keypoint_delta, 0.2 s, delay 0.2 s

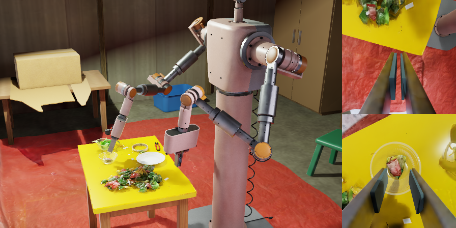R -290 828 1783, -36 91 -21, -3 21 98, 29. L 27 744 1464, -11 98 17, 84 0 54, 4. Camera 893, 0 34 94, 100 0 0

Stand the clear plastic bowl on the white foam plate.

R500499536511497487545509467 L500500500496500497504500502
